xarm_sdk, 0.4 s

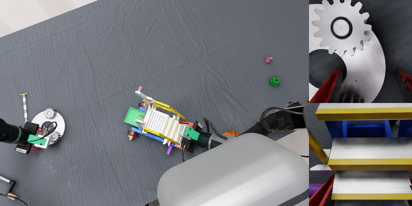R 264 -49 48, 61 56 -55, 67 -74 0, 72. L 476 434 15, -12 -13 -98, -77 64 1, 59. Camera 217 68 923, 21 -10 -97, -44 -90 0
right.set_servo_cartesian([264.2, -48.7, 48.3, -179.7, -56.5, 42.2])
right.set_gripper_position(675)
left.set_servo_cartesian([475.7, 433.5, 15.5, 179.5, -10.3, -130.0])
left.set_gripper_position(557)

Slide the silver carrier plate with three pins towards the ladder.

right.set_gripper_position(294)
left.set_servo_cartesian([477.9, 430.1, 13.9, 180.1, -10.0, -130.3])
left.set_gripper_position(0)
